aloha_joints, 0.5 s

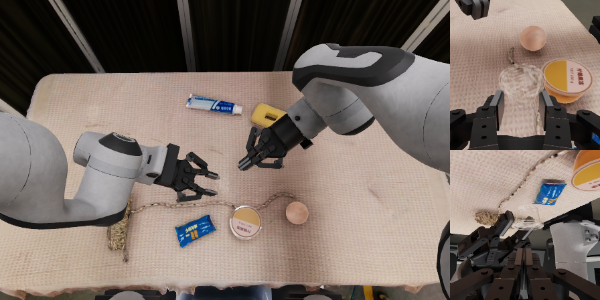R joints -19 13 22 -133 47 103 -12, 378 -56 176, -45 74 -50, -86 -52 0, 1. L joints 27 11 -33 -152 -74 123 112, 341 32 111, -12 -86 -50, -99 14 0, 33. Camera 157 -12 828, 37 1 -93, 1 -100 -1
[0.478, 0.195, -0.581, -2.652, -1.291, 2.147, 1.957, 0.39, -0.338, 0.230, 0.376, -2.327, 0.818, 1.791, -0.211, 0.02]

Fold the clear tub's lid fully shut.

[0.380, 0.262, -0.634, -2.637, -1.191, 2.178, 1.973, 0.00, -0.407, 0.271, 0.292, -2.154, 0.697, 1.627, -0.192, 0.53]
